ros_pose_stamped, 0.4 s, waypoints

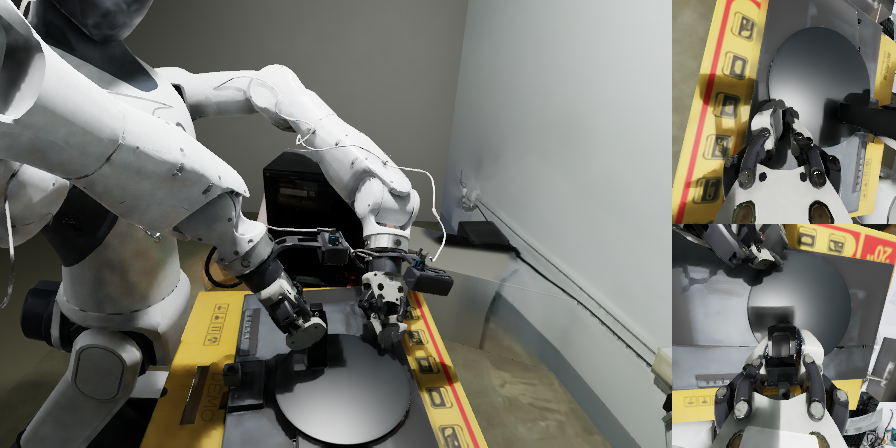R 370 -206 218, 54 -2 -84, 21 -97 16, 31. L 484 -173 171, -3 -71 -71, -89 -31 34, 0. Camera 430 -667 639, -4 89 -45, 100 5 0
right_pose: {position: {x: 0.3704, y: -0.2062, z: 0.2176}, orientation: {x: 0.952, y: 0.122, z: 0.278, w: 0.048}}
right_gripper: {position: 0.0309}
left_pose: {position: {x: 0.4836, y: -0.1730, z: 0.1707}, orientation: {x: 0.788, y: -0.483, z: 0.187, w: 0.333}}
left_gripper: {position: 0.0000}

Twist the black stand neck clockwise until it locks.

right_pose: {position: {x: 0.3702, y: -0.2037, z: 0.2151}, orientation: {x: 0.961, y: 0.013, z: 0.266, w: 0.079}}
right_gripper: {position: 0.0000}
left_pose: {position: {x: 0.4809, y: -0.1718, z: 0.1667}, orientation: {x: 0.790, y: -0.485, z: 0.181, w: 0.329}}
